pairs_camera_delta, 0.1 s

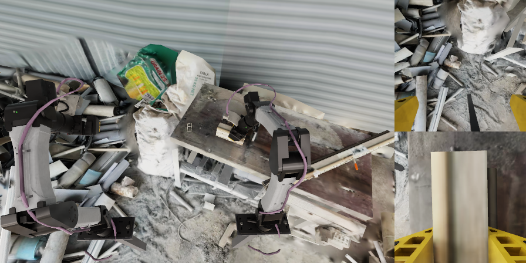R 166 5 987, -40 37 84, 41 -75 52, 41. L -406 -16 728, -4 9 99, 100 1 4, 94. Camera 905, 1 -56 -83

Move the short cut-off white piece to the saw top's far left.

R: position x=-20 y=-62 z=+26 rotation rx=-0.6 ry=+5.5 rz=+7.6 grip=-41 | L: position x=+0 y=+0 z=+0 grip=+1
